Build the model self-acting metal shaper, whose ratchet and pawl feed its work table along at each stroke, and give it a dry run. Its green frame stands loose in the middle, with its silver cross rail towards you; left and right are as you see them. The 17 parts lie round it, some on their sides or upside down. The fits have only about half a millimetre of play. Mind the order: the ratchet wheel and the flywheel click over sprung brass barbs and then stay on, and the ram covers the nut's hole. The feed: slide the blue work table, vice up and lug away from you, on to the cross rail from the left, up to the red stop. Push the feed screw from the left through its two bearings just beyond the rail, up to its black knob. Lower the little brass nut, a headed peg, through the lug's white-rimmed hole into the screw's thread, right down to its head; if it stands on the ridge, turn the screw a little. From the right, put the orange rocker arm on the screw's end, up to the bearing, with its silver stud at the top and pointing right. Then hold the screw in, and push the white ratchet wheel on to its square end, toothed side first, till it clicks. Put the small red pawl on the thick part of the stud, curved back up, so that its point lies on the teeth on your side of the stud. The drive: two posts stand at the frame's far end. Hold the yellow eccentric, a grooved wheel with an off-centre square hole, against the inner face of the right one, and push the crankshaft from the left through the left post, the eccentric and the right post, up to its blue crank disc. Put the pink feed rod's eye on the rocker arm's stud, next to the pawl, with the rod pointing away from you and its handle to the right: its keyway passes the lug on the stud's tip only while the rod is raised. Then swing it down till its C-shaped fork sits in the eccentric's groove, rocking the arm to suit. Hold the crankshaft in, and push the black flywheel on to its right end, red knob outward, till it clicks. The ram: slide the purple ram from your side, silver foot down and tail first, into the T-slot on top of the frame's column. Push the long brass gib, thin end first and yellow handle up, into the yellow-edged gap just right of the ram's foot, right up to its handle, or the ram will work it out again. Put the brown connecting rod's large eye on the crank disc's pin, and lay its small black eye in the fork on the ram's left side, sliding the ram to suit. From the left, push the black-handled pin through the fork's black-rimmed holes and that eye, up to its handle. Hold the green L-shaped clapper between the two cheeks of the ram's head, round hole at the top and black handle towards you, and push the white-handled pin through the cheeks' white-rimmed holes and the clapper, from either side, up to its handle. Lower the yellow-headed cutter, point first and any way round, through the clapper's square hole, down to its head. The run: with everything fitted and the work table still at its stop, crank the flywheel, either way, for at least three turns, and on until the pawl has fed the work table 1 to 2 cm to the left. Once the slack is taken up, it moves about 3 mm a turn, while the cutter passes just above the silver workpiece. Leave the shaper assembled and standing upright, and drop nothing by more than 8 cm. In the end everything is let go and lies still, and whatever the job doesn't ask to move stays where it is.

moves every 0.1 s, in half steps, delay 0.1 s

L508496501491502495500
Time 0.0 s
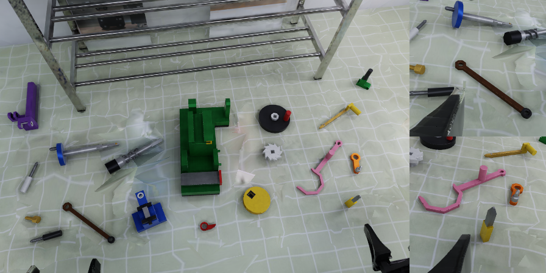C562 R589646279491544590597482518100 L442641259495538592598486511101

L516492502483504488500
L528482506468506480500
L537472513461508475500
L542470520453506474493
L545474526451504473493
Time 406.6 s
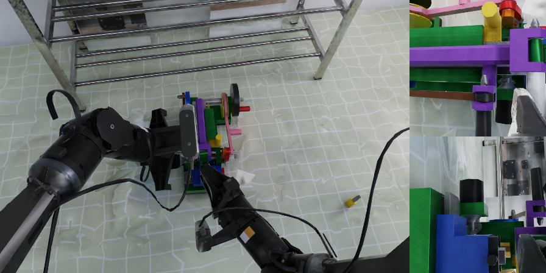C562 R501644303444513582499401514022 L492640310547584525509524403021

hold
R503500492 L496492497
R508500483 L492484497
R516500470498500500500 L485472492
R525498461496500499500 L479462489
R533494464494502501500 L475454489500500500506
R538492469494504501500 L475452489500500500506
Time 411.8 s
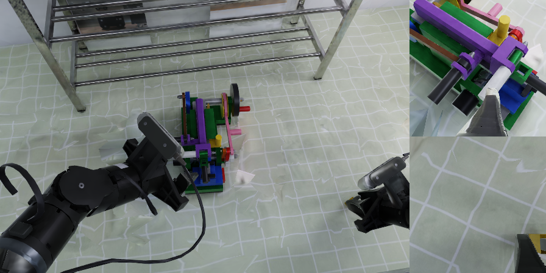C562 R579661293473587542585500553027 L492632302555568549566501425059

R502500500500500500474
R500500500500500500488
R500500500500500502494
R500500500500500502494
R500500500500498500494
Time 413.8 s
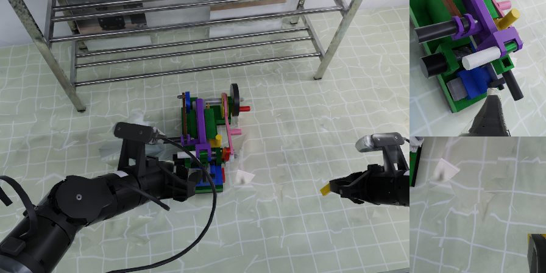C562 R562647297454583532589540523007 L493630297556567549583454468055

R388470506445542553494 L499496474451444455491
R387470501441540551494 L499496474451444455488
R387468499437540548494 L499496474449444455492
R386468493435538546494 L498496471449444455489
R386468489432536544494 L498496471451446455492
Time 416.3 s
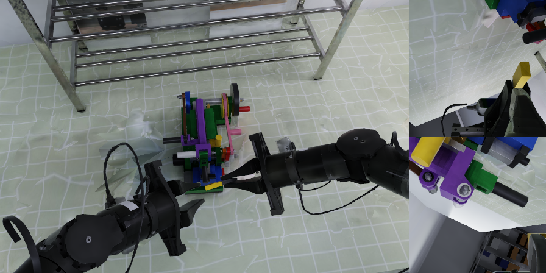C562 R509636294415552498528543414008 L498631286558564550471458586023

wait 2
L509512509
L516522516500502498500
L519524521
L520520519
L518514514
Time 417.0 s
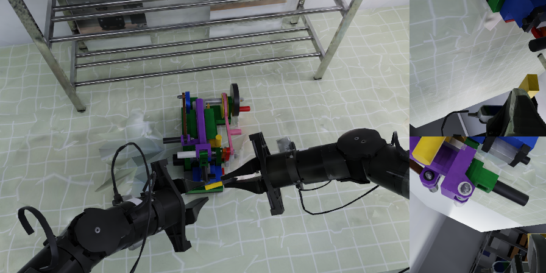C562 R509636294415552498528543414008 L501635288558564550472459587023

L514508514
L514504514
L514502514
L512496514
L512494514504502497500
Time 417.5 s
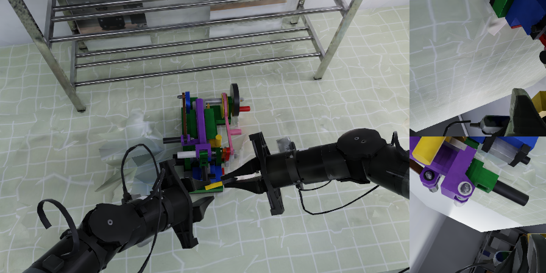C562 R509636294415552498528543414008 L503639290558565549472460587023

L512494514
L509494511
L507490509
L505490507
L505490507
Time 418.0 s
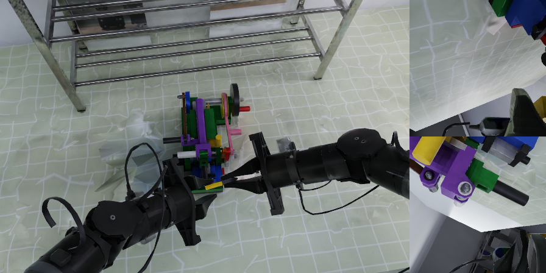C562 R509636294415552498528543414008 L504639291559564549472459587023

L505490507
L503490504
L503490504
L502494502
L502496500
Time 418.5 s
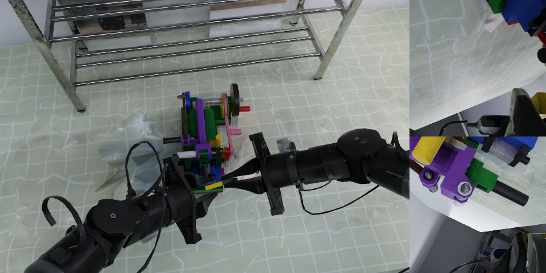C562 R509636294415552498528543414008 L505638292559563550472459586023

hold
hold
L500500500500500500477
L500500500500500500477
L500500500500500500491
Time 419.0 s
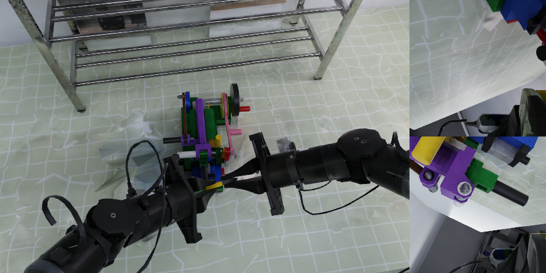C562 R509636294415552498528543414008 L505638292559563550472458586009

L500500500500500500494
L500500500500500500494
L500500500500500500494
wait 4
R500500500500500500514
R500500500500500500511
R500500500500500500507
hold
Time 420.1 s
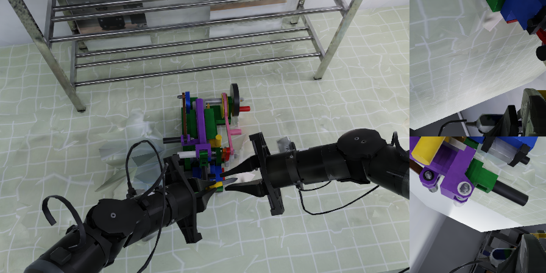C562 R509636294415552498528543414018 L505638292559563550472458586008

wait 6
R514490502
R526482503
R532482502
R530488502
R524494499
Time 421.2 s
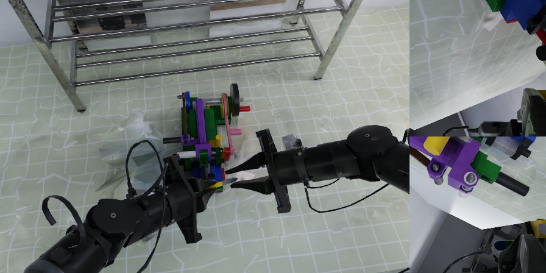C562 R512633294414551498528544415018 L505638292559563550472458586008

R522496499
R520498499
R520498499
R520498499
R516500498
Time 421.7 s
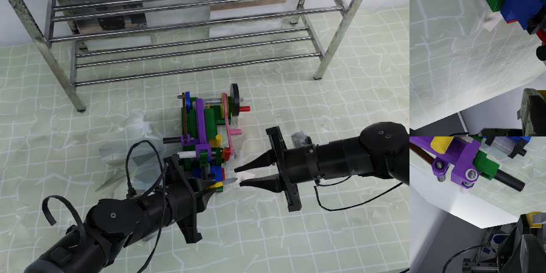C562 R516631294414551498528544415018 L505638292559563550472458586008

R510502497
R506506499
R504506499
R504506501
R504506501
R504504501
R502504500
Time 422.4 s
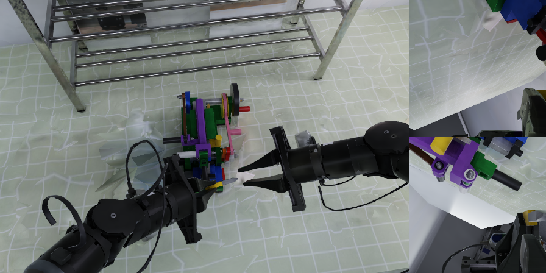C562 R517630294414551498528544415018 L505638292559563550472458586008

hold
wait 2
R524490503500502498500
R548482506503502496500
R579512526511504475506
R599546545520506456506
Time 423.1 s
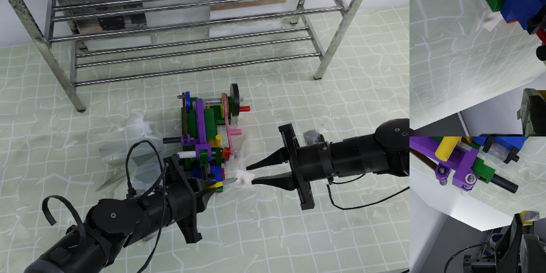C562 R522630295416554499528543414019 L505638292559563550472458586008

R608572567530506441511 L511496491505512507494
R610580585539508436508 L520492483511524511494
R610572599547506436512 L532488468519546525493
R613566610551504434509 L538488457524560535494
R613550620555500435513 L533494452526568546494
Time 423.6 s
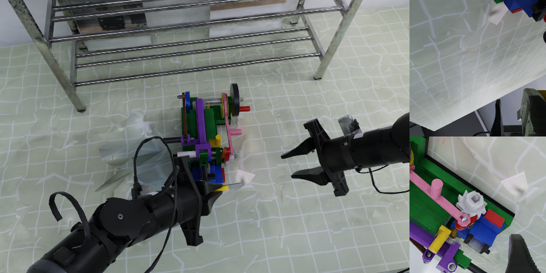C562 R544644307443581514545545423036 L508637289561565545488451586008

R612534628559496433509 L522500454527570552494
R604512633565490436512 L504508466529566558494
R594494633569484438508 L491514477528560560494
R571472632570476445510 L474516495532554565493
R554458630571470447506 L467516508533550569494
